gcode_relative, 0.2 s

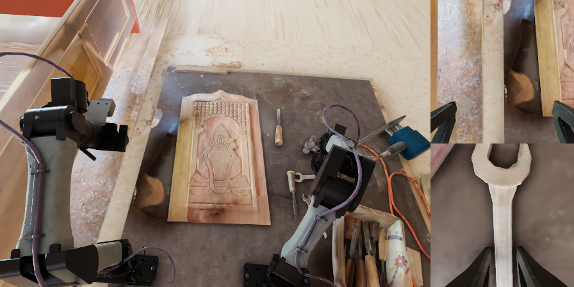R 372 -429 14, 2 -21 -98, -99 -13 0, 24. L 276 274 307, 47 0 -88, 0 -100 0, 90. Camera -90 -30 874, 55 2 -83, 7 -100 3

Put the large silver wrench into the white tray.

T1 G91 G1 X-0.1 Y-0.4 Z0.2 A-0.1 B-0.1 C0.0 S0.0
